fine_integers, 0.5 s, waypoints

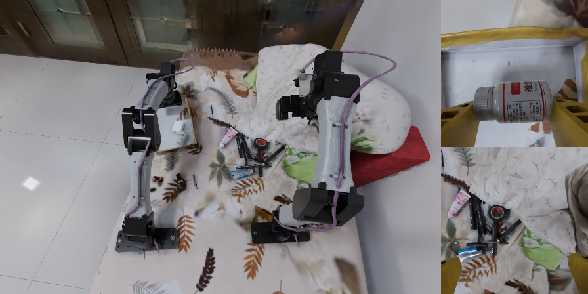R 283 -275 317, 48 -1 -88, -1 -100 0, 94. L 577 181 66, 40 11 -91, 18 -98 -4, 58. Camera -179 -8 868, 54 -3 -84, -5 -100 0
28316,-27529,31743,30432,-171,7700,9440,57722,18094,6597,-29837,-2633,-6475,5818

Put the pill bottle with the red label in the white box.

28308,-27529,31743,30433,-170,7696,9440,59486,18118,3934,-30225,-2319,-6907,5308
